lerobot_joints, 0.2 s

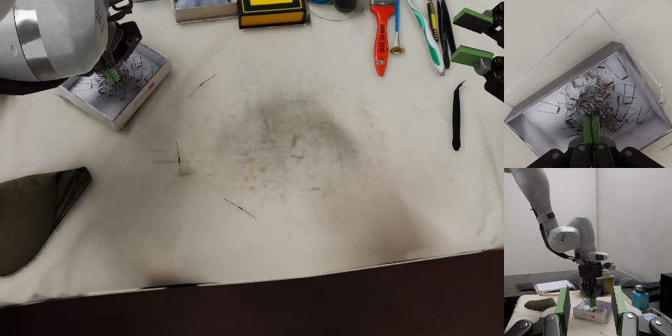R joints 67 -77 -111 -143 25 117 -126, 410 -260 247, 16 95 28, 99 -17 0, 44. L joints -37 17 20 -142 -28 162 -13, 487 186 39, 11 -7 -99, 39 -91 11, 0. Camera -10 -3 841, 39 -2 -92, 0 -100 2
{"right_j1.pos": 67.5, "right_j2.pos": -76.6, "right_j3.pos": -110.7, "right_j4.pos": -142.9, "right_j5.pos": 24.9, "right_j6.pos": 117.2, "right_j7.pos": -126.2, "right_grip.pos": 51, "left_j1.pos": -36.6, "left_j2.pos": 16.8, "left_j3.pos": 20.4, "left_j4.pos": -141.7, "left_j5.pos": -28.2, "left_j6.pos": 162.5, "left_j7.pos": -13.3, "left_grip.pos": 0}

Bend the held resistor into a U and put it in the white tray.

{"right_j1.pos": 67.5, "right_j2.pos": -76.6, "right_j3.pos": -110.7, "right_j4.pos": -142.9, "right_j5.pos": 24.9, "right_j6.pos": 117.2, "right_j7.pos": -126.2, "right_grip.pos": 50, "left_j1.pos": -36.8, "left_j2.pos": 16.3, "left_j3.pos": 20.5, "left_j4.pos": -142.2, "left_j5.pos": -28.1, "left_j6.pos": 162.4, "left_j7.pos": -13.4, "left_grip.pos": 0}
